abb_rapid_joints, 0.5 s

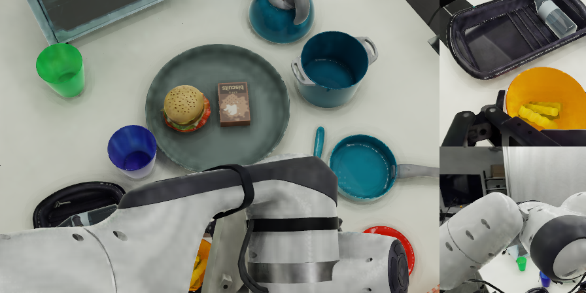R joints -26 57 6 -75 12 90 20, 529 -123 62, -51 50 -70, 70 72 0, 88. Camera 485 -282 918, 20 32 -93, 85 -53 0
MoveAbsJ [-25.6,56.9,6.0,-75.0,11.9,89.8,19.9], vmax, fine, tool0;
g_MoveTo 87.7;

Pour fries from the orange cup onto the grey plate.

MoveAbsJ [-25.5,55.9,5.7,-75.9,11.9,89.8,19.3], vmax, fine, tool0;
g_MoveTo 37.2;
